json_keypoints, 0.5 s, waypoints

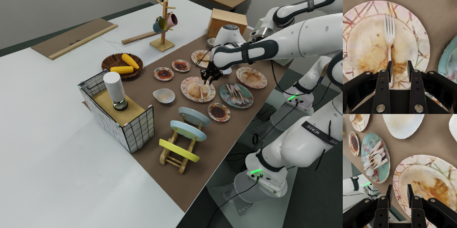R 401 -125 121, -20 61 -76, 23 -73 -65, 30. L 515 246 81, 2 -3 -100, -73 -68 1, 31. Camera 263 988 723, 31 -50 -81, -74 -66 11
{"right": {"points": [424.9, -198.2, 212.9, 395.2, -106.2, 137.5, 406.9, -142.9, 105.0]}, "left": {"points": [512.4, 249.6, 201.2, 496.5, 228.6, 81.4, 533.5, 263.1, 81.2]}}

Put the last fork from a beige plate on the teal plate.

{"right": {"points": [424.9, -198.3, 212.9, 395.3, -106.4, 137.3, 406.9, -142.7, 105.1]}, "left": {"points": [537.3, 256.5, 172.7, 518.0, 239.3, 52.9, 555.2, 273.1, 52.6]}}
